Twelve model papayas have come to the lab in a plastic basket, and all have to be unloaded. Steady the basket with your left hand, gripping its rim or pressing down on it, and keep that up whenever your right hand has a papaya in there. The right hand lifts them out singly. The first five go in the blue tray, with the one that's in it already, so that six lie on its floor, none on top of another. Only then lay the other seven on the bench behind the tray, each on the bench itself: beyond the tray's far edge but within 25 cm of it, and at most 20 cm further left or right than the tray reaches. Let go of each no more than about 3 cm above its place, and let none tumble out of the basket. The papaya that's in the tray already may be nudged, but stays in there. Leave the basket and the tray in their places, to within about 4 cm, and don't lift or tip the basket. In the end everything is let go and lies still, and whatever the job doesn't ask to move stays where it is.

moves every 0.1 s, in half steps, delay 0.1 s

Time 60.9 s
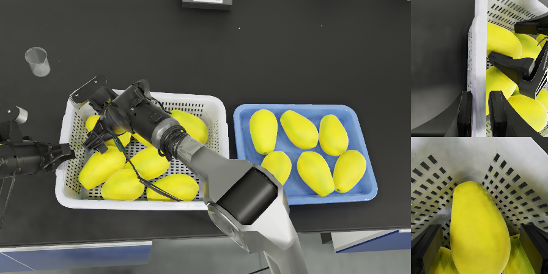C563 R473702349477592530564491577071 L453690327551575541582443501015

R496522496496500500477 L498508496
R496514494496500500477 L498508496
R498508494496500500484 L498508496
R498508496496500500484 L498508496
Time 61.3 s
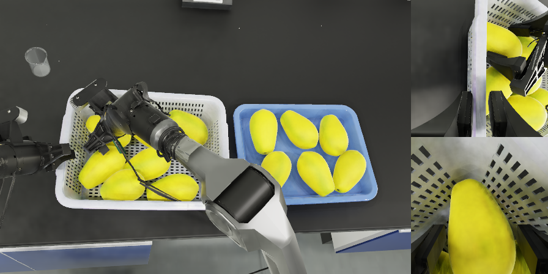C563 R473703349477592530564491577065 L453690327551575541582443501015

R498508496496500500484 L498508496
R500492492 L498508496
R503478488494500498490 L498508496
R505462486494500498490 L498508496
R507446486 L498508496
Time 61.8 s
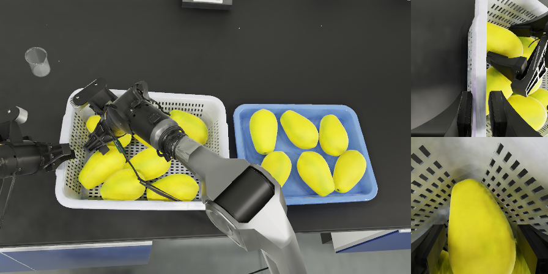C563 R473702349478593529564492577065 L453690327551575541582443501015

R507426486 L498508496
R507410488500500502490 L498508496
R520396497504504506490 L498508496
R536390506503508508490 L498508496
